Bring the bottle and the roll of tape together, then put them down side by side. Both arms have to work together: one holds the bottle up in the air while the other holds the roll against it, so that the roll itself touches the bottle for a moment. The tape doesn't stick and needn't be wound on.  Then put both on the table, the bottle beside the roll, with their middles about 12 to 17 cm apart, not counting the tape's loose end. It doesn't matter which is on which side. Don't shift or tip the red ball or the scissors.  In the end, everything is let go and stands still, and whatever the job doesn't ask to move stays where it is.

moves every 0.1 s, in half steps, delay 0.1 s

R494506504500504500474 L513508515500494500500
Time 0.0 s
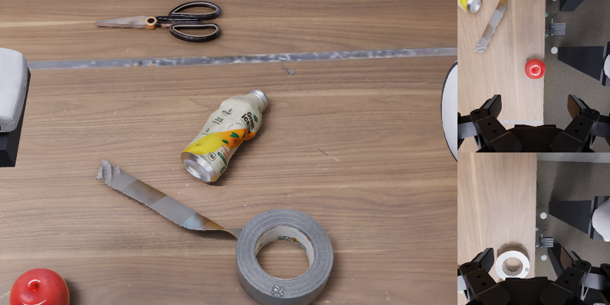C558 R562646329500600497503497400085e568560213 L438645327499600501502501400085e442560209

R485514509500508500474 L526514530500490500500
R477522513500510500478 L543522545500486500500
R475524514500510500487 L547522551500484500500
R481518513500510500495 L541520545500486500500
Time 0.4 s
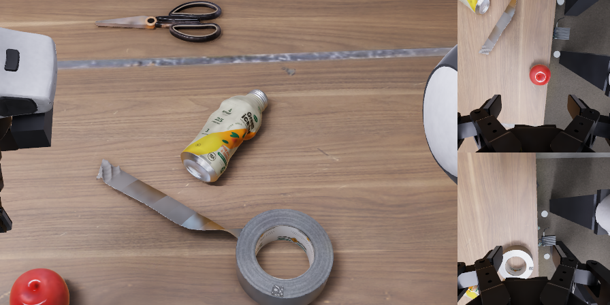C558 R559649331500600497498497400062e567559215 L444648333499600501511501401085e443557216

R479520515500512500500 L541520545500486500500
R475526516500514500500 L543520547500484500500
R471528518500514498500 L547522549500484500500
R471528518500514498500 L547524551500482498500
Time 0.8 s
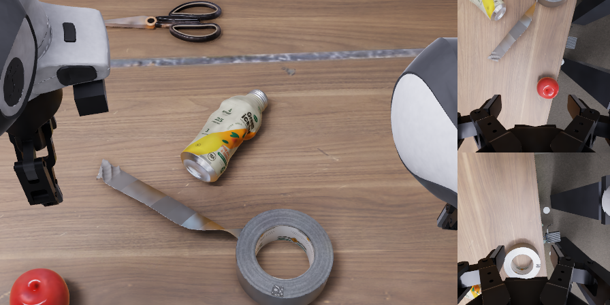C558 R554653334500600498488498401059e566557220 L453652342499600501522501402085e444554228

R471526518502514500500 L547524551500482498500
R473528518500514500500 L545522549500484500500
R473530518500514500500 L547522549498484500500
R471530518500514500500 L543522551500484500500
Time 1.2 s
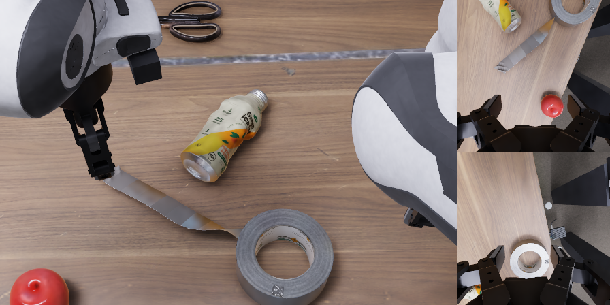C558 R549659337500600498478498402059e564555226 L462657352500600500534500406085e445553241

R473528518502514500500 L541524551500484502500
R473528516500514500500 L543524551500484502500
R473530518500516500500 L545522551500484500500
R475532518500516500500 L545522551500484500500
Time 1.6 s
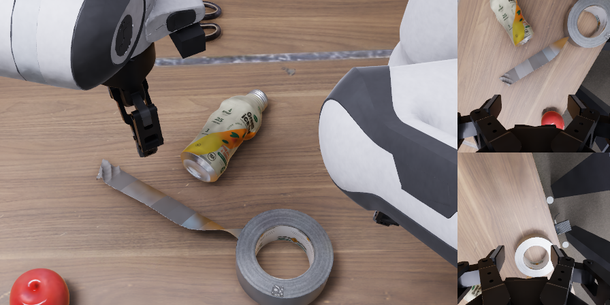C558 R543665340500600499468499405059e563554234 L472662363500600500546500411085e446554255

R477532517500514500500 L543526549500482502500
R477532515500514500500 L547526549500482502500
R475532516500514500500 L545526551500484500500
R477534517500514500500 L541530549500484500500
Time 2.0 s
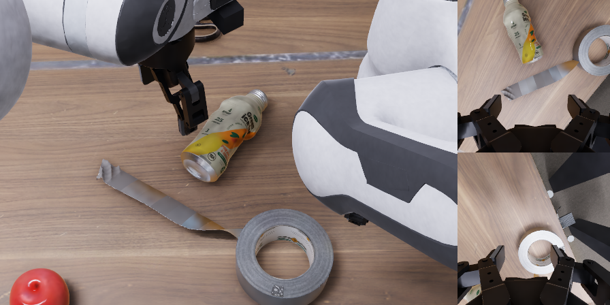C558 R538672343500600499458499409059e561553242 L481668373500600500557500418085e447557268

R479534517500514500500 L541532549500484500500
R481534517502514500500 L543534547500484500500
R481536515502514498500 L541536547500484500500
R483538513500516498500 L537540545500484502500
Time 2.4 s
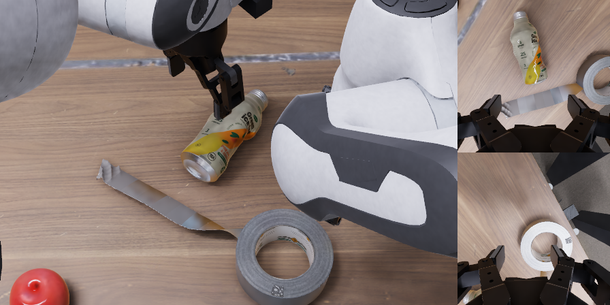C558 R533679346499600499448499414059e560553250 L490674382501600500567499425085e449563281

R483538513500514498500 L537540545500484502500
R487532513500512500500 L535540540500484502500
R489528509500510500500 L528538536500486500500
R494522506500508500500 L520534527500488500500
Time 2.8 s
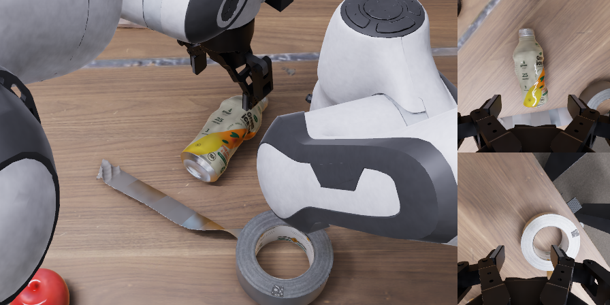C558 R530686348500600499440499420059e559553258 L498683390500600499575500434085e452570292

R494518506500506498500 L517526523502490500500
R496512504500504498500 L513516515
R498510506500504500500 L511514511500496502500
R498510506502504500500 L507516513500494500500
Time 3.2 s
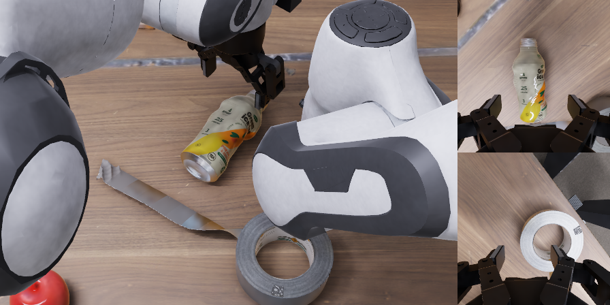C558 R529689349500600499437500423059e559554262 L501688394500600500579500439085e454574297

R498512504500504500500 L505516512
R498510502 L505514508500496500500
R500508502500504500500 L508512507
R500508504 L507512509500498502500
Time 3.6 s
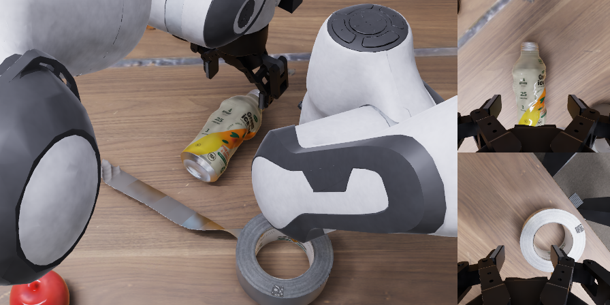C558 R528691349500600499435499424059e559554264 L502691396500600500581499441085e455577299

R498510502 L505512508500496502500
R498508502 L504508506
L502504504
hold
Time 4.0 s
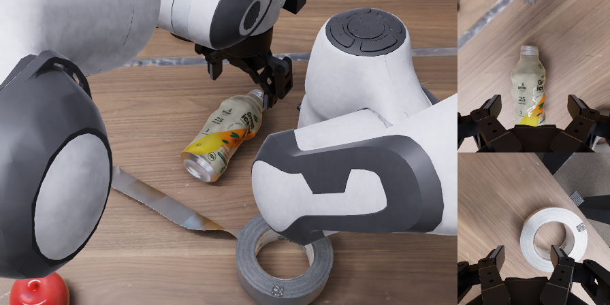C558 R528692349500600500434500425059e559555265 L503693397500600500582500443085e456578300

hold
hold
hold
R498516504 L496516502
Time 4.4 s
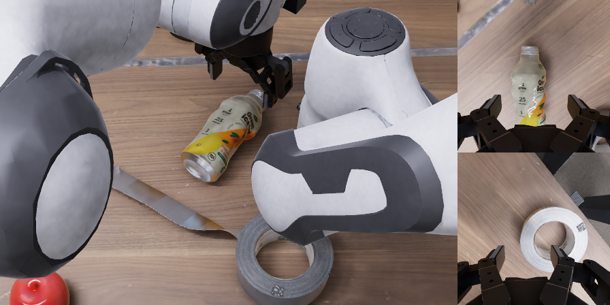C558 R528692350500600500434500425059e559555266 L503693397500600500582500443085e456579301

R495532508 L490532501
R493558512 L488556503502498500500
R495566514 L488564503
R497542510 L494540502
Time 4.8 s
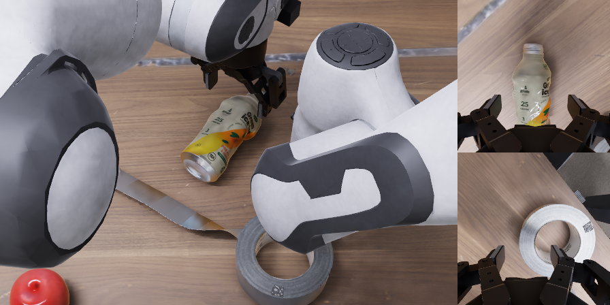C558 R527700351500600499434499425059e558557273 L501701397499600500582500443085e456581303

R502532506 L498530502
R500528502 L500528502
R500540500 L500540502
R500536502 L500534502
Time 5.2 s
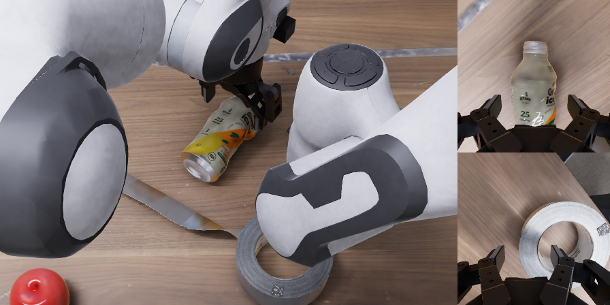C558 R526708352500600499434499425059e558560281 L501709397499600500582500443085e457584305

R502514504 L500512502
R500510502 L500508502
R500512500 L500514502
R502518500 L500518502
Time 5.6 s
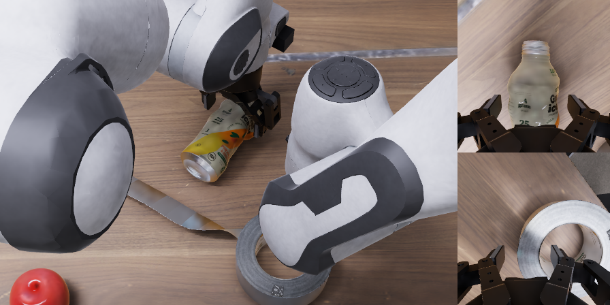C558 R526712352500600500434500425059e558562286 L501712397499600500582501443085e457587307

R502516502 L500516502
R500514502 L502512500
R500514502 L502514500
R500512500 L500512502
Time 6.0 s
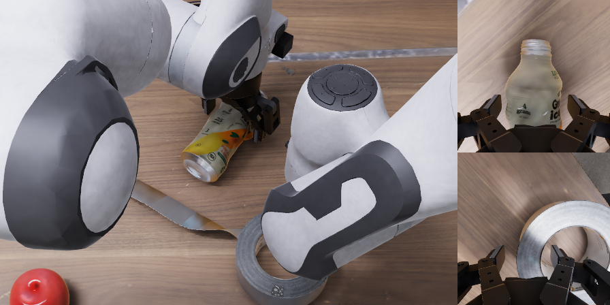C558 R526716352500600500434499425059e558564289 L501716397499600500582501443085e458588308

R502504502 L500504504
L500498502
hold
hold
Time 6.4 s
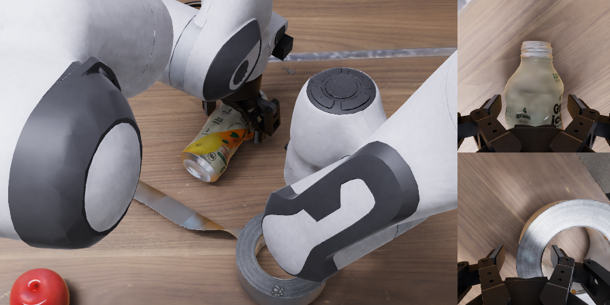C558 R526717352500600500434500425059e558565290 L501717398499600500582501443085e458589309

hold
hold
R502500498500502500460 L498500500500498498460
R500500498500502500460 L500500500500498498460
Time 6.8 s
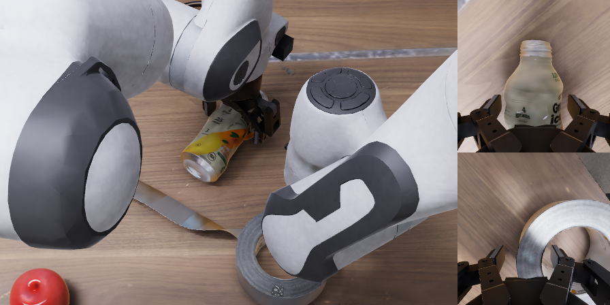C558 R527717352500600500434500425058e557565290 L501717397499600500583501444083e458589308

R500500500500500500460 L500500500500500498460
R498500502500500500460 L502500498498500500460
R500500502500500500462 L502500500498500500460
R500500500500500500471 L500500500500500500460
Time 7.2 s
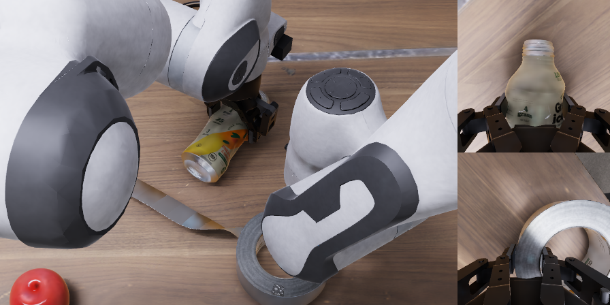C558 R526717352500600500434500425028e557564289 L501717397500600500583500444064e458589308

R500502500500500500473 L502502502500500500460
R500500500500500500473 L500502500500500500460
R500500500500500500473
hold
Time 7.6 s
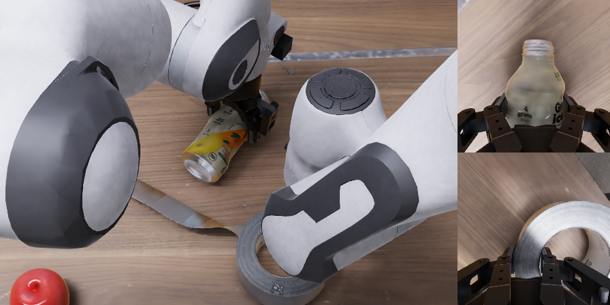C558 R527717352500600500434500425027e557564289 L501717397500600500583500444064e458588308

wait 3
R500494500 L500478500
R500486500 L500454500
R502480500500502500490 L500428500500492500490
R502476502500506500490 L500422496500484500490
R502484500 L500448496500488500490
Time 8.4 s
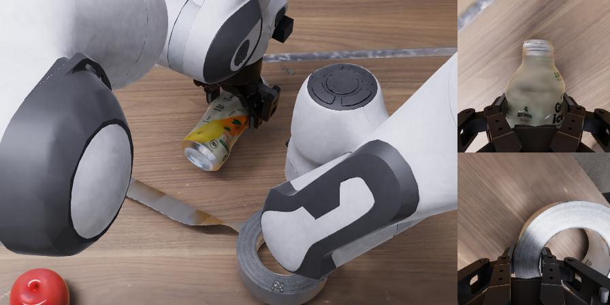C558 R527715352500600500433500426027e558564288 L501707398500600500585500447064e457584305

R502488504500508500490 L496450494500480500490
R504486506500516500490 L493442491500470500490
R504484506500512500490 L493446491500480500490
R506484506500514500490 L487452477500478500490
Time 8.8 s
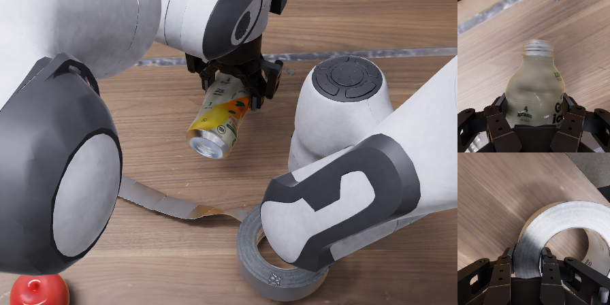C558 R528713353500600499427499432027e558563286 L500695397500600500592500462064e457578300

R507488509500520500490 L478460468500470500490
R508490507502514500490 L478464472502480502490
R507490509502516498490 L476466466502480500490
R507490509500522500490 L469482452500470500490
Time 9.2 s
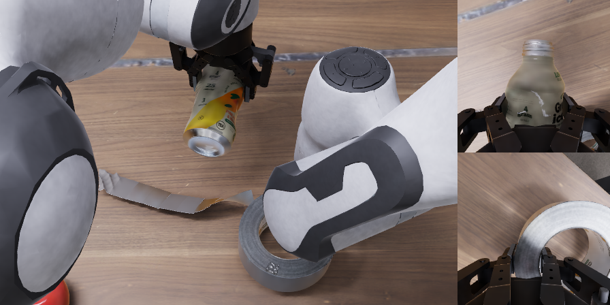C558 R529711354500600500419500441027e558562285 L496687392500600500598500478064e455571293

R505492508500516500490 L468486462500478500490
R505490508500516500490 L475486456502480500490
R507488509500522498490 L479498447500472500490
R505490508500516498490 L479500453502480500490
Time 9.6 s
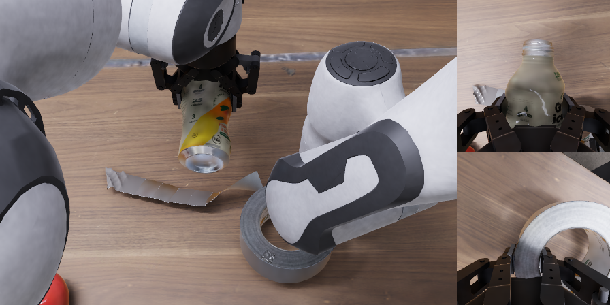C558 R531710356500600500411499454027e558562285 L491685383500600499600500497064e453566286

R505472508500516500490 L485502453502478500490
R505458508500520500490 L491512449502472500490
R506456506500514500490 L493516449500480500490
R504460504500510500490 L496510464502484498490
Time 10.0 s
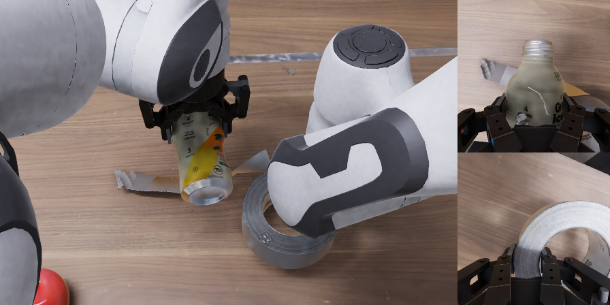C558 R532705357500600499406500465027e559560281 L488687373500600499599501515064e452562280

R502466502500510500490 L498508474502482500490
R504462504502510500490 L500512470502486500490
R504464504500508500490 L502510472502490500490
R502474502500506500490 L497502488502494500490
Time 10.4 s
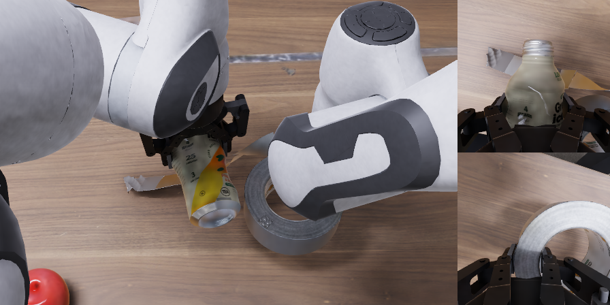C558 R533698358500600500404500472027e559558276 L488690367500600500597500526064e452560276

R502480502 L498498498
R500480502
R500480500500502500490
R500480502
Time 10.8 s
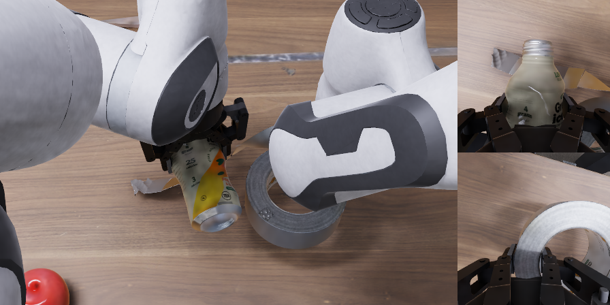C558 R533695358500600500403500474027e559557273 L488690366500600500596500528064e452560276

R500480502500504500490
R500486502
R500492500
R500494500
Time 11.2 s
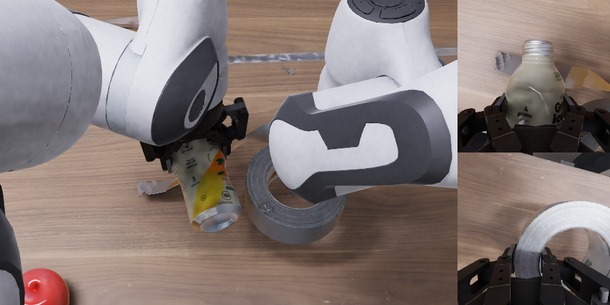C558 R533692359500600499403499476027e560556272 L488690366500600500596500528064e452560275

R500494500
R500494502
R500494500
R500496500
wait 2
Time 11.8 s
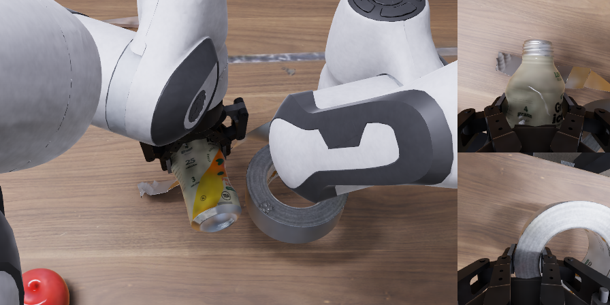C558 R533692359500600500403500476027e560556271 L488690366500600500596500528064e452560275

hold
R494500500
R488500497
R486500497
R488500497
R488500497
R488500497
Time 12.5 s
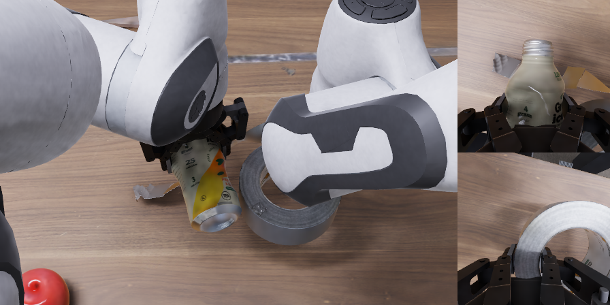C558 R531692358500600500403499476027e559556271 L488690366500600500596500528064e452560275

R488500497
R490500497
R486500497
R500500500
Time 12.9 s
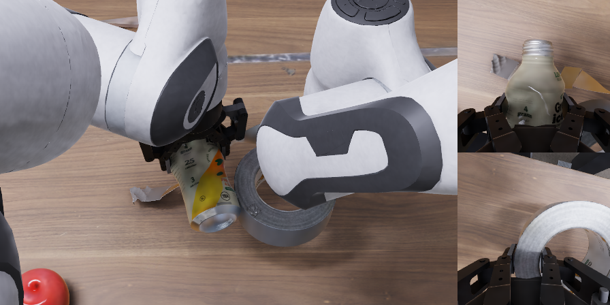C558 R529692357500600500403499477027e559556271 L487690366500600500596500528064e452560275

R500500500
L504500500
hold
hold
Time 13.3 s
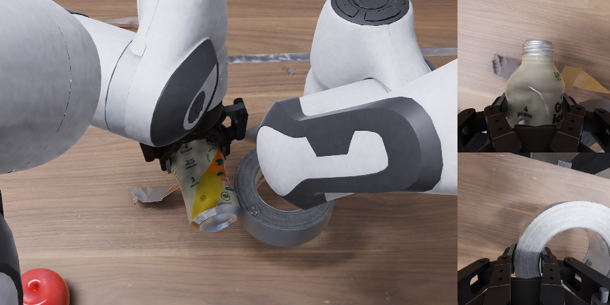C558 R530692357500600500403500477027e559556271 L487690366500600500596500528064e452560275

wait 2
R496500500
R496500500
hold
R505514508 L497508482500498500490
R515528517 L492516463500496500490
R521552523 L488526445500482500490
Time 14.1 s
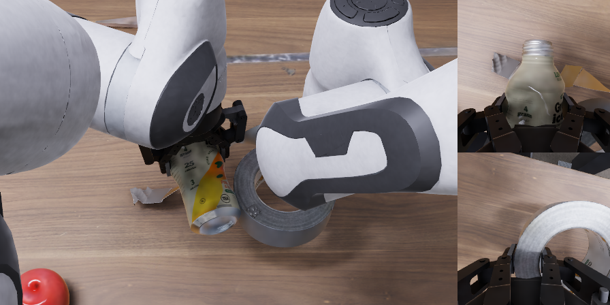C558 R530693358499600500403499476027e559557273 L487691364500600500596500529064e452560275

R524566526 L484528441500470500490
R513546517 L486518463500482500490
R505544508 L490528473502482502490
R506552504 L490542473500470502490
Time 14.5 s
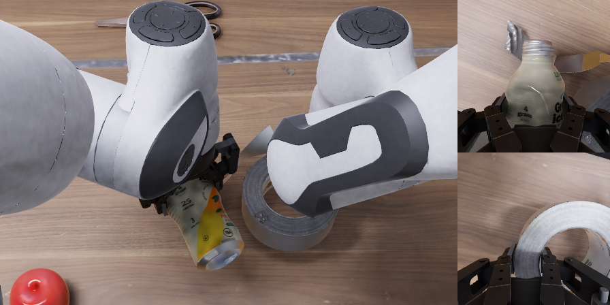C558 R532704361499600499403499476027e558561283 L485696354500600500590500544064e451558272

R506548502 L492538475500480502490
R506538506 L495538490502486500490
R504516506 L494536500502484500490
R504522502 L494550494500486502490
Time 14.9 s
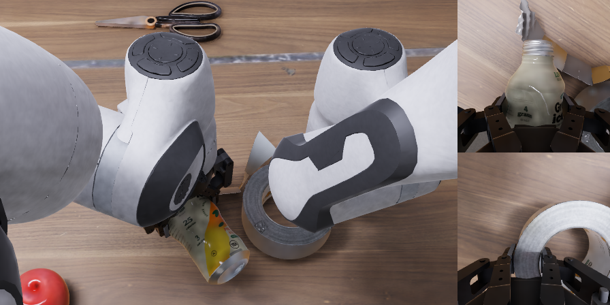C558 R533712362499600500403499476027e558564289 L484704351500600500581500558064e453560275

R504526500 L496542496500492502490
R506518500 L496524502
R506510502 L494518504
R504508502 L496518502
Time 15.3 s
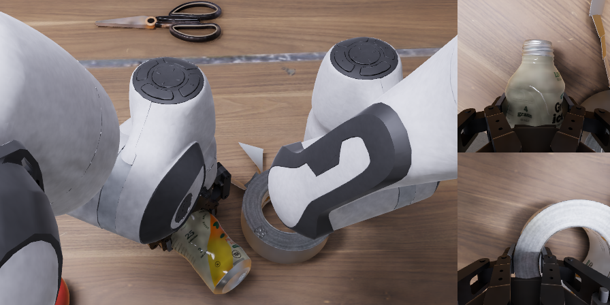C558 R533715361499600500403499476027e557566292 L484711350500600500578500562064e455563280

R504510502 L496518500
R504510500 L496510500
R506510498 L496510500
R506508498 L496510500
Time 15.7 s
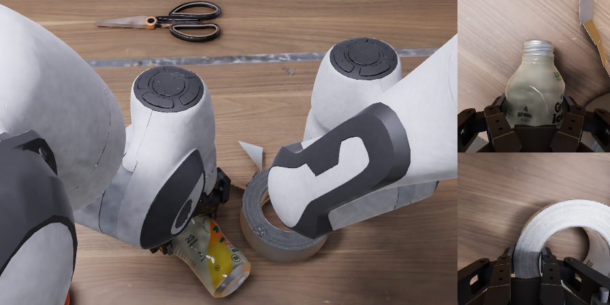C558 R532716362499600500403499476027e557566292 L484714350500600500578500562064e456564283

R506508496 L496514500
R506508496 L496510502
R506508496 L496504502
R506508496
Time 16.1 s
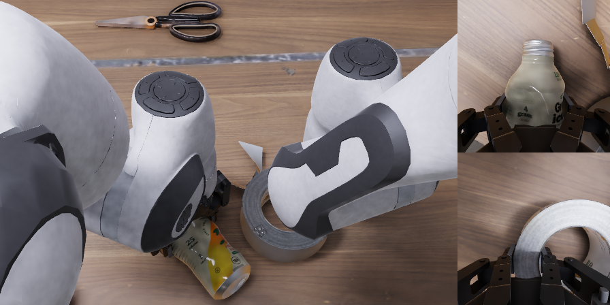C558 R532716362499600500403499476027e557566292 L484716350500600500578500562063e456565284

R506508496 L496502498
R506508496 L496500498
R506506496
R506506496
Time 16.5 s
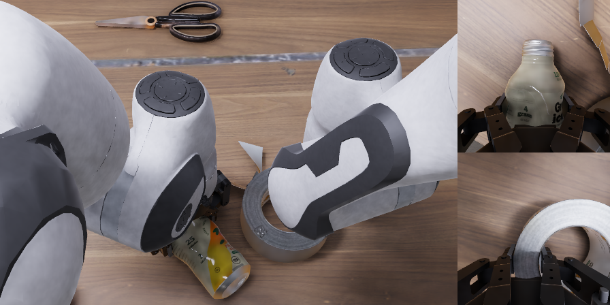C558 R532716362499600500403499476028e557566292 L484716350500600500578500562063e456565284

R506506496
R506506496
R506506496
R506506496
R506506496498500498532 L500500500500500500521
R506506496498500498532 L500500500500500500521
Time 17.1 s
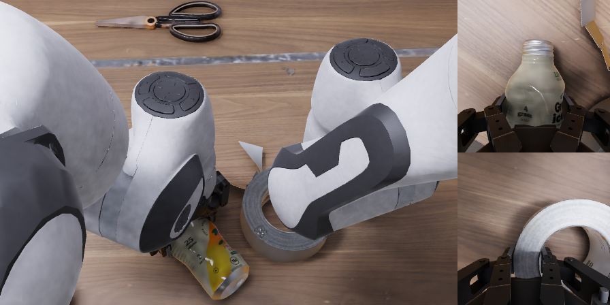C558 R532716362499600500403499476028e557566292 L484716350500600500578500562063e456565284

R504504496498500498532 L500500500500500500521
R500498504502500500524 L502498502500500500515
R498496502502500500516 L502496504500500500507
R500496500500500500507 L500496502
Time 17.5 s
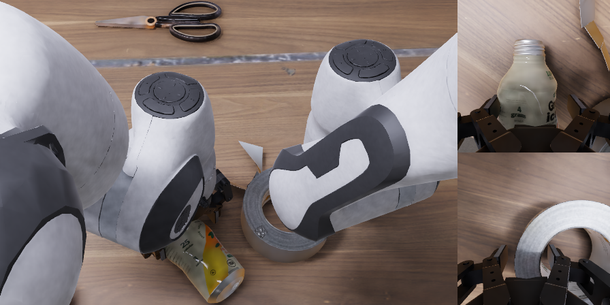C558 R533717362500600500403500476056e557566292 L484716350499600500578501562085e456565284

R500476498 L500476500
R500456500 L500456500
R500420500 L500420498
R502404498 L498402496
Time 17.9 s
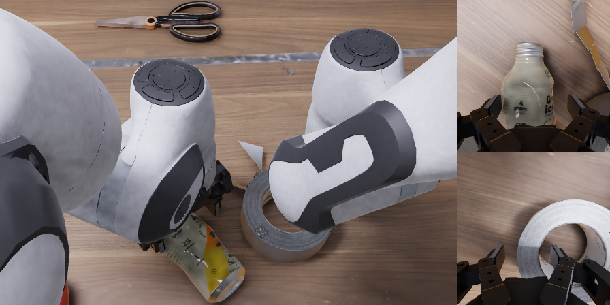C558 R533710362500600500403500476059e558563287 L484710351499600500578501562085e454562279

R512394499 L488394493
R520396501 L481396491
R522418503 L477418490
R518434503 L480434493
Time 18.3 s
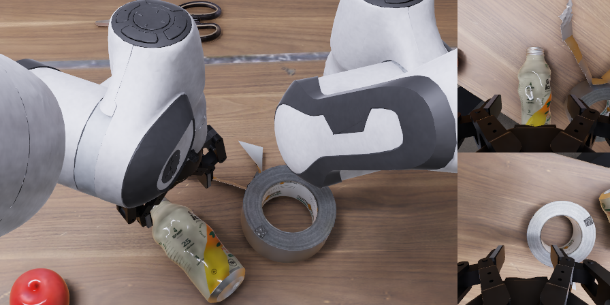C558 R536689363500600500403501476059e560556272 L481688350499600500578501562085e448555263

R508472501 L490472495
R502492500 L498494498
R498504500 L502506498
hold
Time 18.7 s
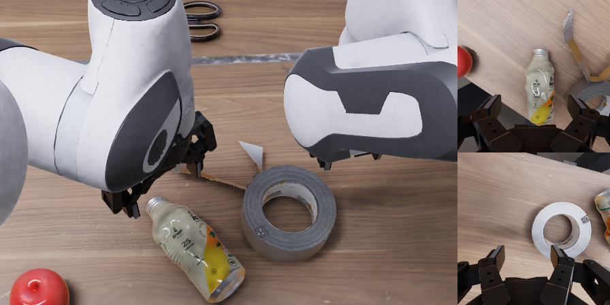C558 R538683363500600500403500476059e561555267 L479682349499600499578501562085e446554257

hold
hold
hold
hold
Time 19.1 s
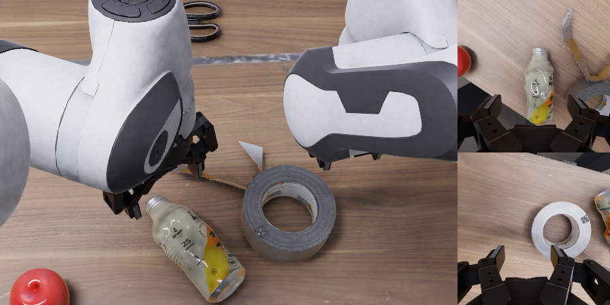C558 R538683363500600500403500476059e561555267 L479682349499600499578501562085e446554257

hold
hold
hold
hold
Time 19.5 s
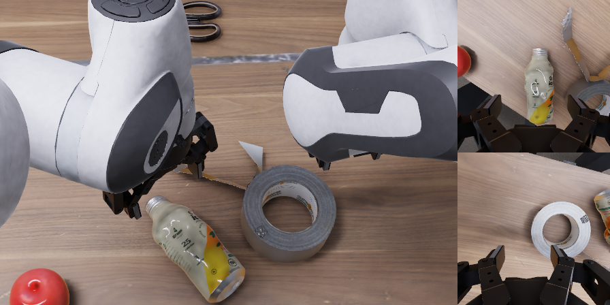C558 R538683363500600500403500476059e561555267 L479682349499600500578501562085e446554257

hold
hold
hold
hold
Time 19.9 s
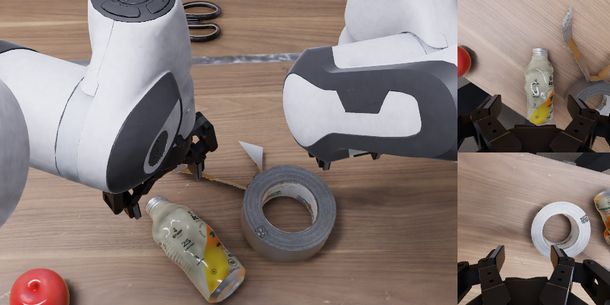C558 R538683363500600500403500476059e561555267 L479682349499600500578501562085e446554257

hold
hold
hold
hold
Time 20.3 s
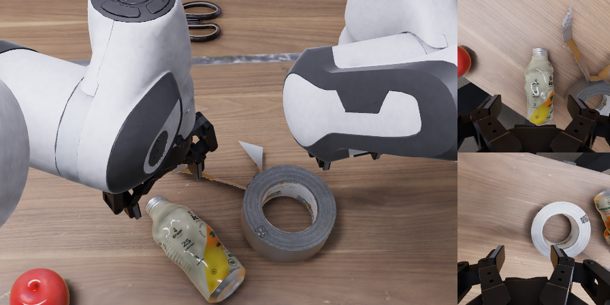C558 R538683363500600500403500476059e561555267 L479682349499600500578501562085e446554257

done
